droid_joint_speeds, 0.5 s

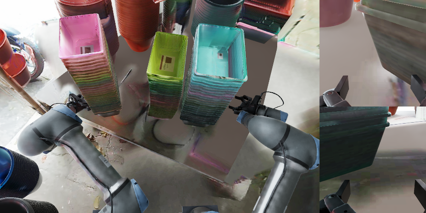R joints -124 -165 -71 -21 159 -77, 686 -522 83, 58 73 -36, 78 -63 0, 88. L joints -47 -167 -78 -5 27 66, 773 419 28, 72 -54 -43, -60 -80 1, 87. Camera 71 0 1188, 47 -3 -88, -4 -100 2

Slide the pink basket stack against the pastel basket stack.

[0.00, 0.00, 0.00, 0.00, 0.00, 0.00, 0.00, -0.01, 0.02, 0.01, -0.10, -0.01, 0.06, 0.00]
